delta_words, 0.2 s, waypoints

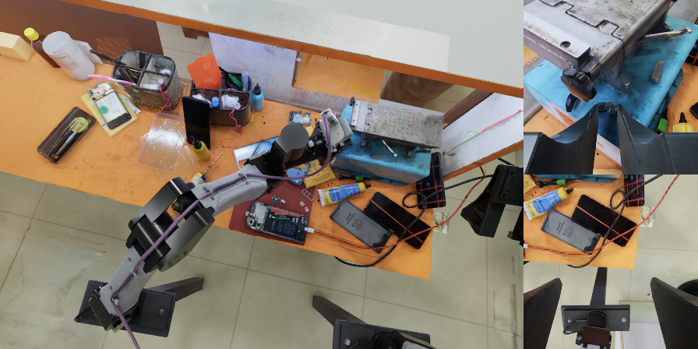R 370 447 68, 8 86 51, 99 0 -16, 87. L 211 658 284, 93 9 36, 36 0 -93, 18. Camera 774, 0 96 29, 100 0 0

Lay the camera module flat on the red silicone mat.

R right 0 tipaway 0 L left 2 up 2 near 1 tipaway 0 close 7
